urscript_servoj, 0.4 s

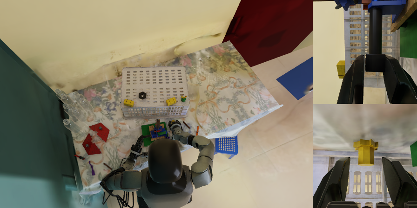R joints -63 -31 87 27 -84 9 38, 366 -93 25, 73 4 -68, -4 100 2, 37. L joints -14 46 -61 11 45 17 54, 255 112 83, 90 -43 7, 9 1 -100, 20. Camera -43 47 1163, 43 -3 -90, -6 -100 0
servoj([-1.0914, -0.5326, 1.5259, 0.4784, -1.4661, 0.1585, 0.6545]) # right
rq_move(139) # right
servoj([-0.2490, 0.8066, -1.0575, 0.1917, 0.7881, 0.2965, 0.9472]) # left
rq_move(193) # left

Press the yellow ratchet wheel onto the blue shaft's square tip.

servoj([-1.0914, -0.5309, 1.5254, 0.4799, -1.4658, 0.1573, 0.6541]) # right
rq_move(255) # right
servoj([-0.2493, 0.8049, -1.0616, 0.1902, 0.7900, 0.2945, 0.9438]) # left
rq_move(255) # left
